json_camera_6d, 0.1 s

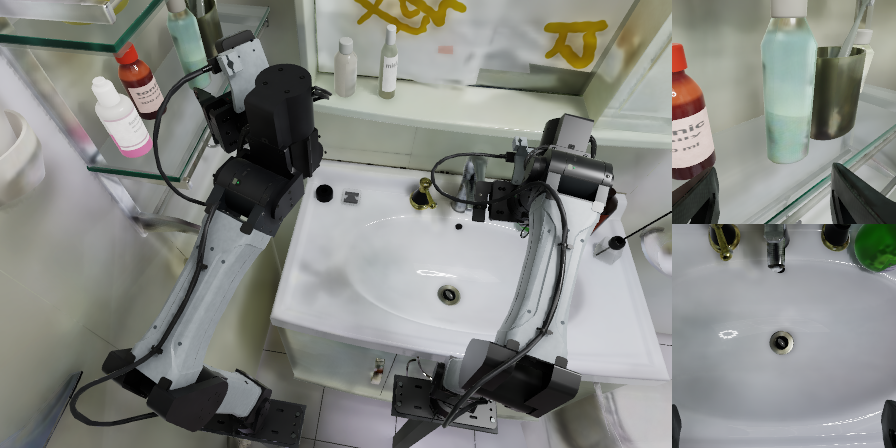R 307 -22 706, 9 12 99, 99 12 -10, 98. L -163 -190 544, -66 -61 43, 75 -55 37, 56. Camera 881, -1 -57 -82
{"right": {"position": [0.307, -0.022, 0.706], "rotation": [0.128, -0.985, 0.113, 0.988, 0.117, -0.100], "gripper": 0.098}, "left": {"position": [-0.163, -0.190, 0.544], "rotation": [-0.012, -0.568, -0.823, 0.750, -0.549, 0.369], "gripper": 0.056}}

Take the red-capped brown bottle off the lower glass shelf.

{"right": {"position": [0.307, -0.022, 0.705], "rotation": [0.128, -0.985, 0.112, 0.988, 0.117, -0.100], "gripper": 0.098}, "left": {"position": [-0.188, -0.186, 0.547], "rotation": [-0.001, -0.588, -0.809, 0.658, -0.610, 0.442], "gripper": 0.056}}
